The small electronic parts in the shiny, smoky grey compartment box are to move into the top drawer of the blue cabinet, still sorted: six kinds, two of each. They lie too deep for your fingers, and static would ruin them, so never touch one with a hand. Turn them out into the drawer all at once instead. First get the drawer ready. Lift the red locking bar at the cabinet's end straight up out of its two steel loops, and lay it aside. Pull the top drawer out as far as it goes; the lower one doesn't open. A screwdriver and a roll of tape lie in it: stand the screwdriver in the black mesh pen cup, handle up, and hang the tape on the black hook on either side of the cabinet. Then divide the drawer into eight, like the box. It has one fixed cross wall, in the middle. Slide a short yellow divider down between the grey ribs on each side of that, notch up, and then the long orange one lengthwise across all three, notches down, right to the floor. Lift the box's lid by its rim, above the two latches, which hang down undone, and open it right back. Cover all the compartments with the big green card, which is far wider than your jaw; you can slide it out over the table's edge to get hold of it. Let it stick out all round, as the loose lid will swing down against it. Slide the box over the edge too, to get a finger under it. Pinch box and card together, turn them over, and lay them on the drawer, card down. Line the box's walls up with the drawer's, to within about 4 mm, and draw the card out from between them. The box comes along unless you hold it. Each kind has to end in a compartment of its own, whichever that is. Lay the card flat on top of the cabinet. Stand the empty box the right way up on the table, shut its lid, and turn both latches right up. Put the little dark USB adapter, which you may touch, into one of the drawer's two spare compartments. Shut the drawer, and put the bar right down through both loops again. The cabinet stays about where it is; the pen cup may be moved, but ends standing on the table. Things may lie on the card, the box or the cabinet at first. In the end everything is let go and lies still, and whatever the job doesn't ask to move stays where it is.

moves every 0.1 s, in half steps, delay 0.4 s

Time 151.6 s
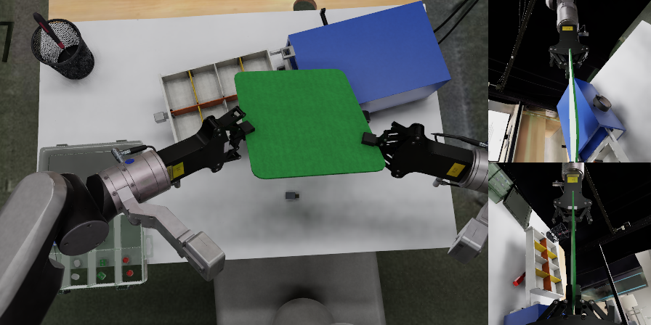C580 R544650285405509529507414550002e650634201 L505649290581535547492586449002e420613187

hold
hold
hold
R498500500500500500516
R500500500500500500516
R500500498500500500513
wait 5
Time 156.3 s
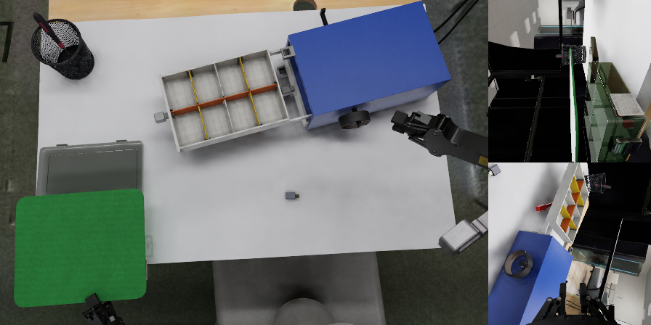C580 R559656294423543547464410522017e657625199 L438686227447501585500600499002e481617136

L500530502
L500516500
L502504500e489502502
Le490500500
hold
L500502500500502498540
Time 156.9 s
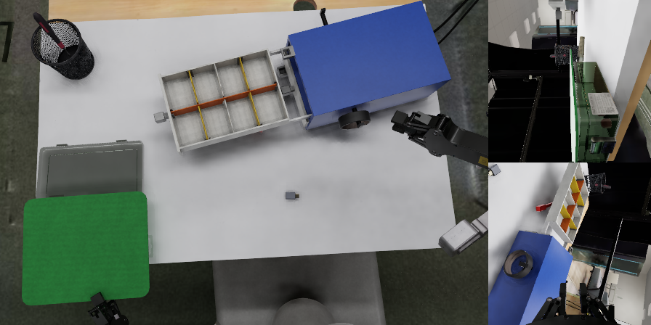C580 R559656294423543547464410522017e657625199 L437694227447501585500600499002e480622138

L500502500500502498540
L498500500500500500540
L498502498500500500533
L498502498500500500521
L500500500500500500509
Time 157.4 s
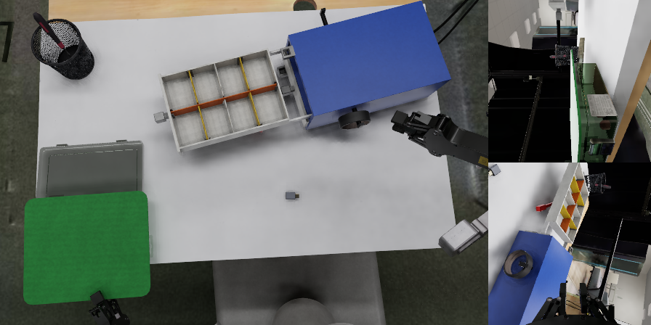C580 R559656294423543547464410522017e657625199 L438694227447501585501600500021e479622139

hold
hold
hold
hold
hold
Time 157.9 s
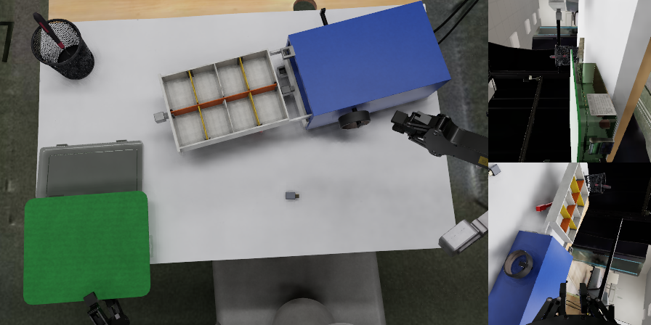C580 R559656294423543547464410522017e657625199 L438694227447501585501600500063e480622139

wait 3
L516510501
L532520501
L542524503500498500500
L544526503
L528520517502498500500
L508514528
L493504531
L487502530
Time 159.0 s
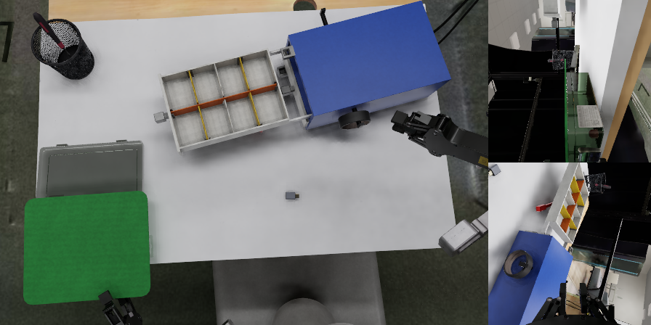C580 R559656294423543547464410522017e657625199 L445698227447500585501600500063e482625141

L489498518e481506505
L493498507e484502501
hold
hold
L500500498500500502460
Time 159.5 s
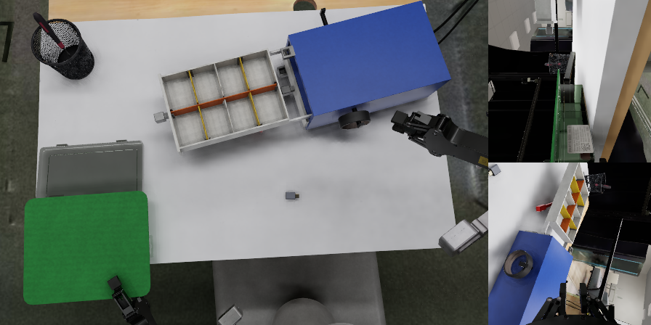C580 R559656294423543547464410522017e657625199 L445700233446500584501600500063e483629144

L500500498500500502460
L500500500500500500460
L500500500500500500460
L500500500500500500460
L500500500500500500460
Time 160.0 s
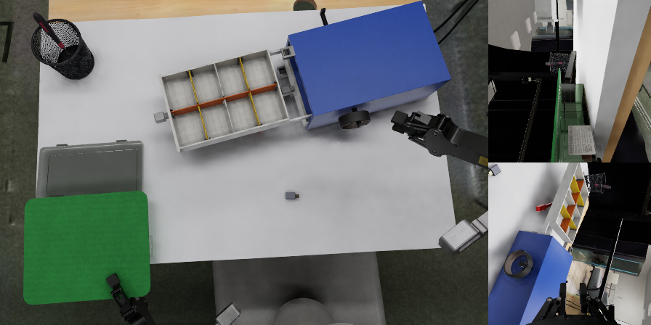C580 R559656294423543547464410522017e657625199 L444699233446499584500600501044e481629144

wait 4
L499480504
L499458506
L494420509
L490398515
L489388520506502503490
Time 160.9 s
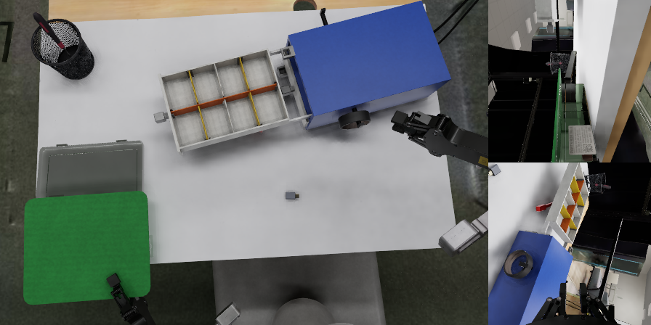C580 R559656294423543547464410522017e657625199 L444699234446500584500600500045e481627142

L488388526510502502490
L483392540514504498490e462458484
L482394550517506493490e457468491
L488406561525510482490
L490416565533512471490
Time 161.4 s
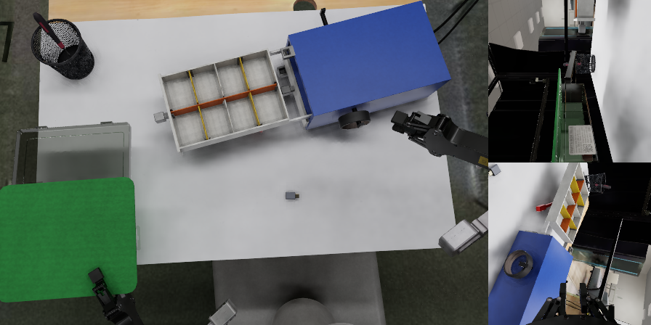C580 R559656294423543547464410522017e657625199 L443678238447498584500600502045e478617136

L490436563534514465490
L492448560534514465490
L497458556532516463490
L499462555531518460490
L499466555528518462490
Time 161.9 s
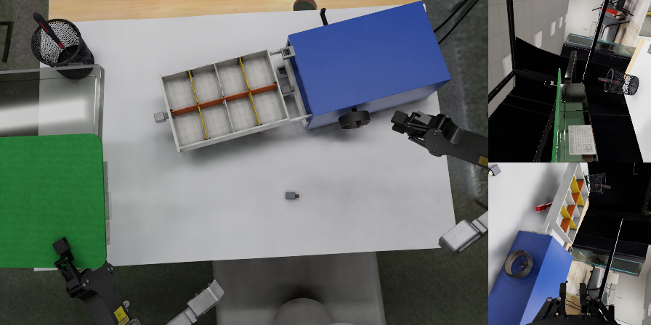C580 R559656294423543547464410522017e657625199 L439655252451490587519596522045e470612134

L499468555526518462490
L504474553525518459490
L506478552523518459490
L508480552521520459490
L508482550521522459490
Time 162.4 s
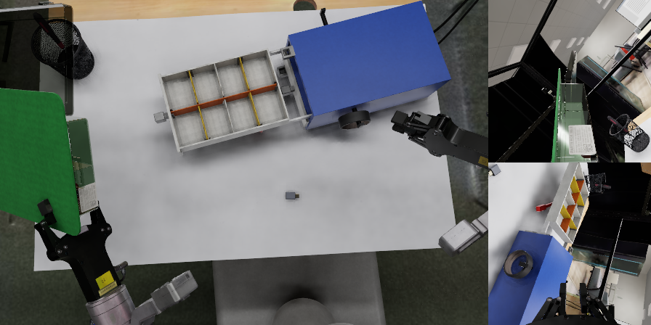C580 R559656294423543547464410522017e657625199 L438647267460483590560569540045e463618140

L510486548519522458490
L513488547515522456490e479520527
L517488545515522456490e479518527
L513488543515520458490
L520492540513522458490
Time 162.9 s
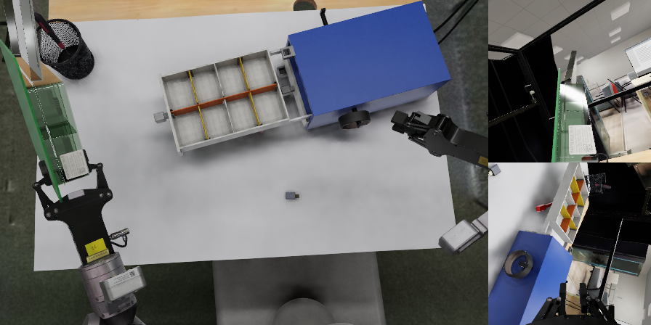C580 R559656294423543547464410522017e657625199 L440644280469481593588531535045e456623147

L522492538513522458490
L523492536511522455490
L523492534511522455490
L528494529509522457490
L528494527507522457490
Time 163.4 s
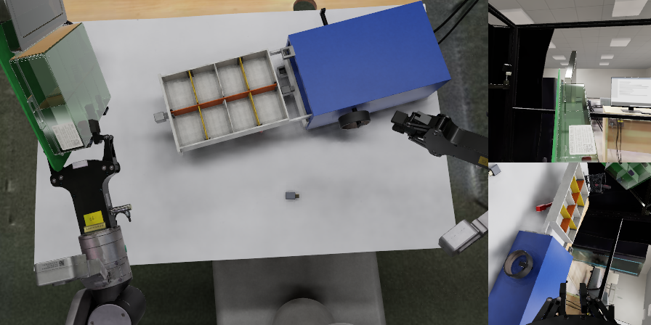C580 R559656294423543547464410522017e657625199 L444643289479481596598491520045e449626154

L528494525507522457490e499512516
L529496523505522456490e506516511
L526496516503520454490
L528494515503520454490
L532496513501518454490
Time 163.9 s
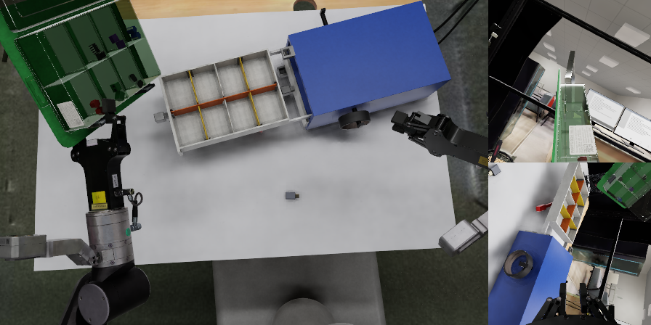C580 R559656294423543547464410522017e657625199 L451643297490481598586449499045e444627160

L533500509497518453490
L536498506493520452490
L536498506493518454490
L538500502489516456490
L543504499485516455490
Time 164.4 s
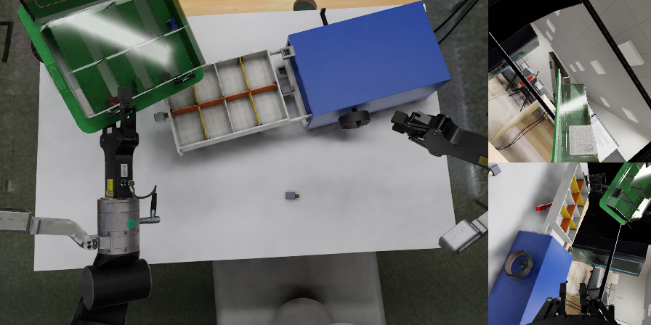C580 R559656294423543547464410522017e657625199 L459644301502483599550415485044e445630162

L559516487482518461490e515500484
L571528477479520466490e515498482
L570550465485516479490
L570566456493512495490
L551580458496506497490
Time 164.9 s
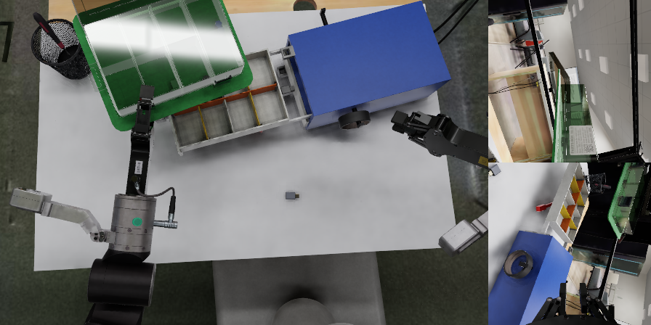C580 R559656294423543547464410522017e657625199 L470646301512493599512401491044e446630161

L534582465
L520566477
L512544488
L503516496
hold
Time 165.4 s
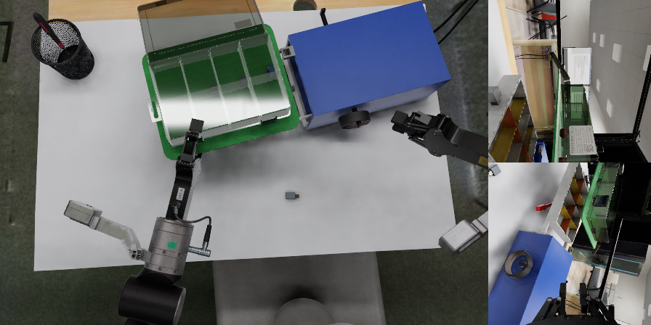C580 R559656294423543547464410522017e657625199 L486664291522500598500400500044e450631158

L500496500
L500496500
L500496502
hold
hold
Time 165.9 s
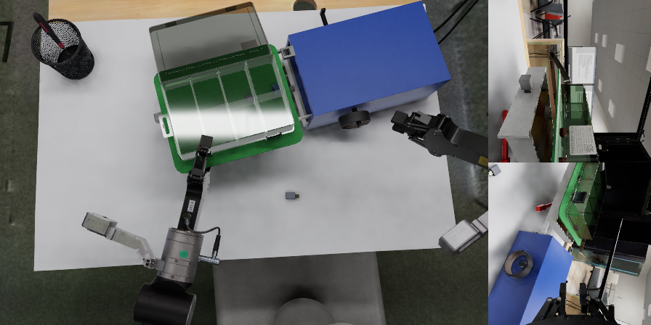C580 R559656294423543547464410522017e657625199 L487670289522500598500400500044e453633158

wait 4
L500518500
L500540500
L502542498
L502528500
L502514500
L502506500
hold
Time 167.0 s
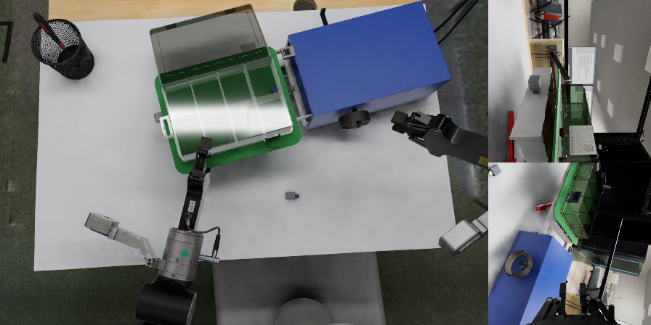C580 R559656294423543547464410522017e657625199 L487675289522500598500400500044e454634159

hold
L502502498500500502514
L502502498500500502514
L502502498500500500512
hold
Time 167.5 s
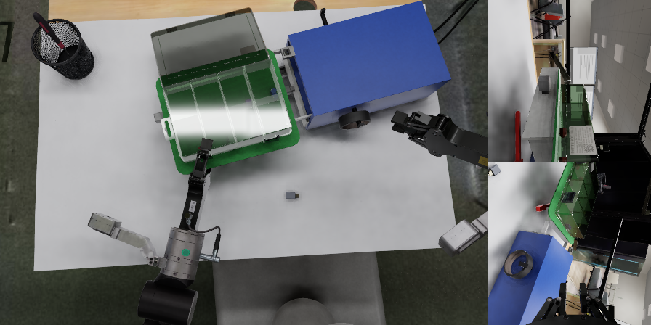C580 R559656294423543547464410522017e657625199 L487677290521500598500400500044e455635160

L500504498
L500506498
L500506498
L500506498
L500504498
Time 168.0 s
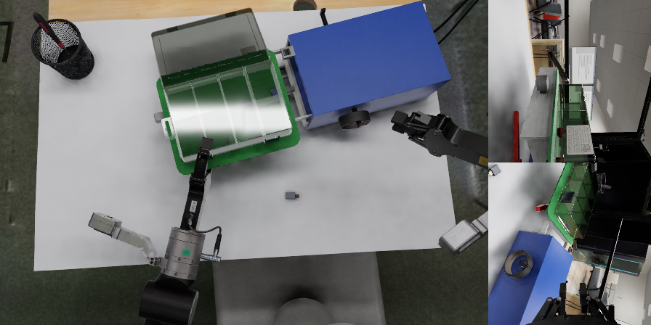C580 R559656294423543547464410522017e657625199 L487677289522499598500400499057e455635159

L500504498
L500504498
L500504498
L500504498
L500504498
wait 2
R494504497490502511500 L494502475
R487508494481504519500 L488500449
R478516488466508537500 L483494430
R470520485453510551500 L480490422
R468526485444512556500 L487470453499500506500
R464526484440512559500 L492452489496500510500
R462528484440512561500 L493438505497504518500
R462530486440512559500 L493442507494508525500e474456484
R460530485438512559500 L492448509493510529500e471456491
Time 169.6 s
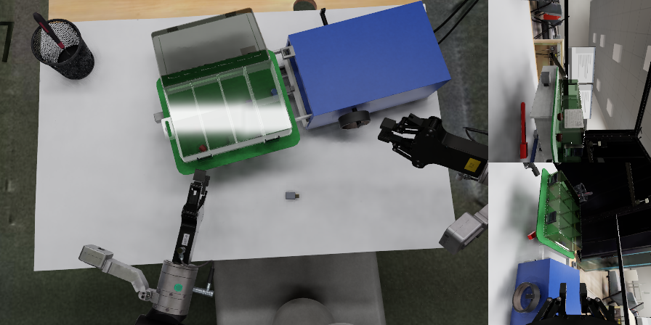C580 R554658291414530541495414551017e653630197 L484675276522500598501400500057e452626152

R458528483436512559500 L490454511493510531500
R458528483436512557500 L490460513492514537500
R456532481434510556500 L490460515493516543500
R455532481432510556500 L487460518491524555500
R454532483433510554500 L484462522488534563500
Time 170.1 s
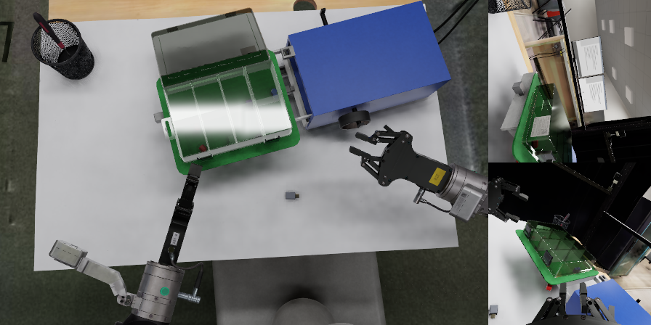C580 R545664287409502542539465585017e641640193 L482663276526511596521402506057e445615149

R452532482433510554500 L484466526489544569500
R452532484431510554500 L481470527490550573500
R450530484431508550500 L479478529493556572500e451464567
R450528486434508546500 L479484531493560568500e453472580
R451528490436508544500 L472490536494564562500
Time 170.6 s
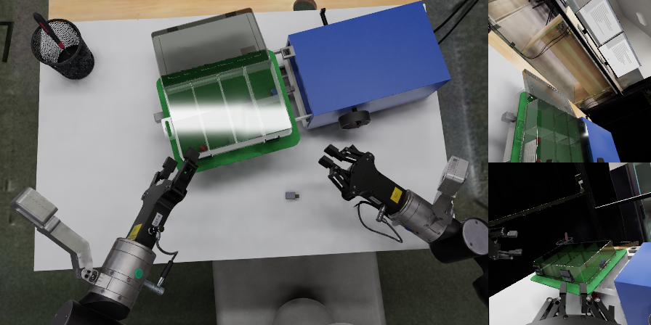C580 R533672284419486557544550575017e626647186 L478654281536540584571429503057e428600158

R451526490438506543500 L476494537495568556500
R454522497448504534500 L474504534496570550500
R455518501455504527500 L479512533495574546500
R462512508469504519500 L477526533494572539500
R468506511482502513500e489510518 L481534529495570532500
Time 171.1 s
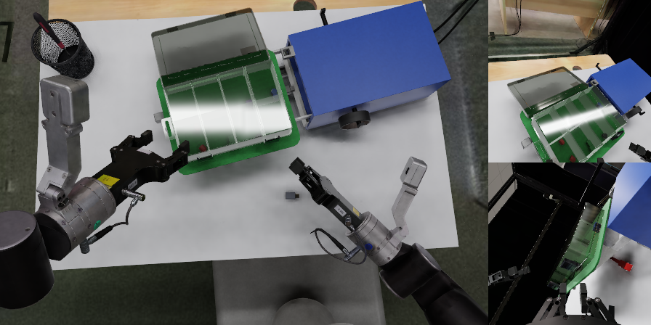C580 R521680282429493570515596525017e612649179 L472653287544571555588479457057e416588180

R480502509491500507500e510510526 L484542522494560523500
R491500503 L487546516493548517500
L490552511494536511500
L492556509495528507500
Re518502513 L493552503495516503500
